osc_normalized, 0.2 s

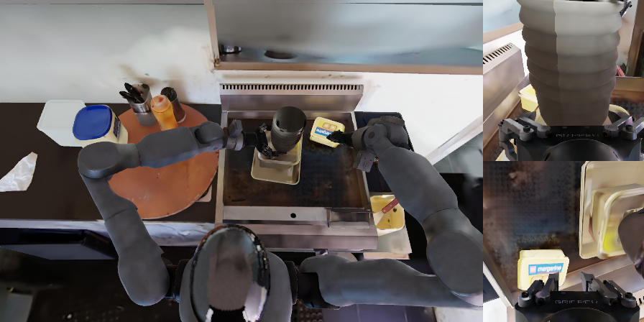R 481 -328 300, 50 19 -85, 16 94 31, 31. L 505 -163 240, 17 -91 -37, -98 -18 0, 101. Camera -24 -28 1182, 43 3 -90, 2 -100 -2

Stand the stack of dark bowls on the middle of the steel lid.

[0.000, 0.000, 0.000, 0.000, 0.000, 0.000, 0.39, -0.004, 0.044, 0.011, 0.000, 0.000, 0.000, -1.00]
